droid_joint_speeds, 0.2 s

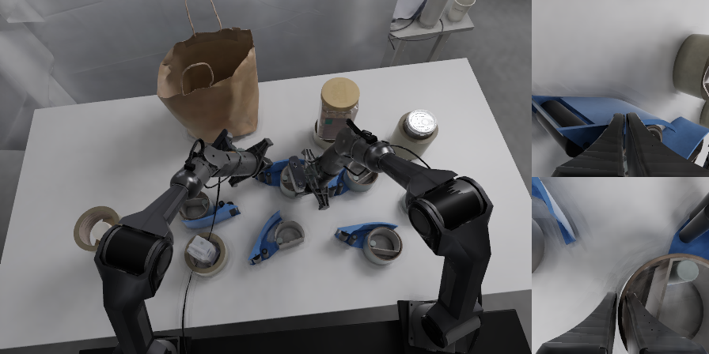R joints 35 120 -76 38 51 -101, 345 -63 42, -5 50 -86, 99 11 0, 6. L joints -23 117 -79 -54 33 -8, 425 12 70, 31 -60 -74, 31 -67 67, 0. Camera 15 14 871, 42 1 -91, -11 -99 -6

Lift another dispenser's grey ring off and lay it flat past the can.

[0.08, -0.17, 0.22, 0.06, -0.24, 0.29, 1.00, -0.01, 0.00, -0.01, 0.00, 0.00, -0.01, 1.00]
